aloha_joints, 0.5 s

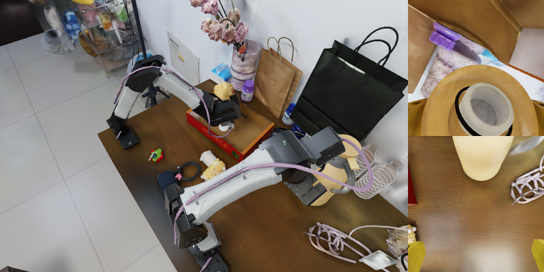R joints -14 78 97 -83 -7 -10, 275 -359 308, 45 1 -89, -3 -100 -2, 94. L joints -43 121 80 -19 -68 93, 433 112 123, 78 54 -32, -63 62 -47, 82. Camera -99 -452 909, 35 47 -81, 80 -59 0
[-0.755, 2.109, 1.404, -0.324, -1.191, 1.629, 0.87, -0.240, 1.356, 1.694, -1.455, -0.115, -0.176, 1.00]

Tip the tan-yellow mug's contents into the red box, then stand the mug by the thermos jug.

[-0.777, 2.183, 1.433, -0.309, -1.347, 1.722, 0.72, -0.240, 1.356, 1.694, -1.455, -0.115, -0.176, 1.00]
